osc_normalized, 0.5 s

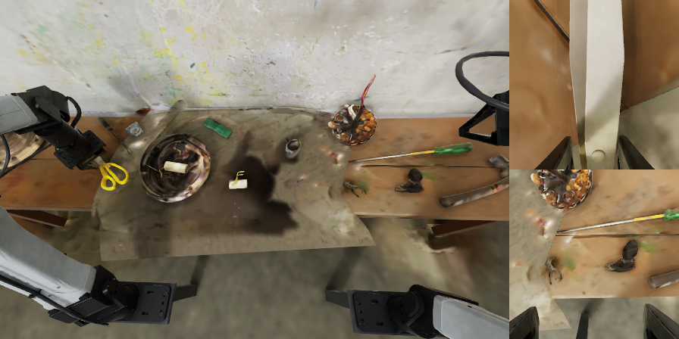R 272 -354 299, 46 0 -89, 1 -100 1, 67. L 354 499 34, 8 15 -99, 80 -60 -2, 31. Camera 58 1 555, 47 4 -88, 3 -100 -2

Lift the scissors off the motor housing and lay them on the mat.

[0.000, 0.000, 0.000, 0.000, 0.000, 0.000, -0.38, -0.042, -0.026, -0.052, -0.013, 0.033, -0.013, 0.50]
